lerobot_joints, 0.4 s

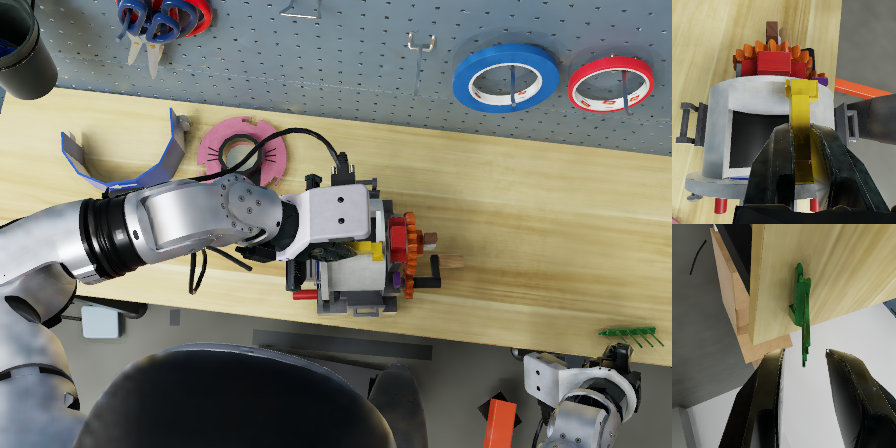R joints 5 -60 43 -8 -52 57 19, 162 -359 72, 49 -52 -70, 87 23 44, 23. L joints -60 46 -57 -16 -53 50 -20, 232 -16 175, 4 -64 -77, -98 -16 8, 10. Camera 105 -19 811, 23 3 -97, 14 -99 0
{"right_j1.pos": 5.3, "right_j2.pos": -60.3, "right_j3.pos": 43.4, "right_j4.pos": -7.7, "right_j5.pos": -51.9, "right_j6.pos": 56.6, "right_j7.pos": 19.2, "right_grip.pos": 28, "left_j1.pos": -60.2, "left_j2.pos": 46.2, "left_j3.pos": -56.9, "left_j4.pos": -15.7, "left_j5.pos": -53.2, "left_j6.pos": 50.5, "left_j7.pos": -19.7, "left_grip.pos": 12}

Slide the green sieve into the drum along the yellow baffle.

{"right_j1.pos": 0.5, "right_j2.pos": -57.1, "right_j3.pos": 42.8, "right_j4.pos": 3.0, "right_j5.pos": -48.9, "right_j6.pos": 49.7, "right_j7.pos": 15.7, "right_grip.pos": 29, "left_j1.pos": -60.2, "left_j2.pos": 46.1, "left_j3.pos": -56.9, "left_j4.pos": -15.6, "left_j5.pos": -53.2, "left_j6.pos": 50.5, "left_j7.pos": -19.7, "left_grip.pos": 28}
